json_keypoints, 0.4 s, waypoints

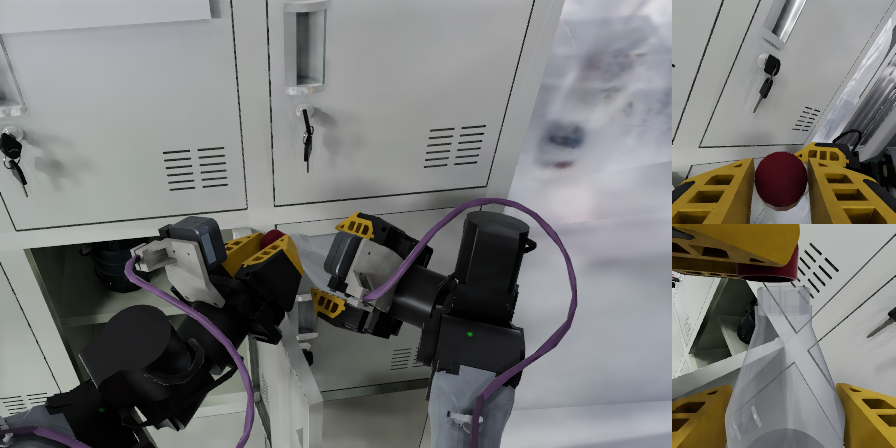R 260 -177 496, 69 70 -21, 66 -47 59, 61. L 248 -111 547, 78 -60 16, -60 -65 47, 30. Camera -230 -77 1112, 66 -13 -74, -16 -99 3
{"right": {"points": [177.8, -260.9, 520.8, 233.6, -158.1, 472.2, 286.7, -196.3, 520.1]}, "left": {"points": [154.6, -38.4, 527.8, 233.2, -127.1, 559.1, 263.2, -94.7, 535.7]}}

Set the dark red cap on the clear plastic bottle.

{"right": {"points": [177.7, -260.4, 520.9, 246.3, -166.6, 484.5, 273.0, -185.7, 508.5]}, "left": {"points": [157.2, -42.8, 534.1, 244.4, -121.0, 562.0, 256.6, -108.3, 552.3]}}
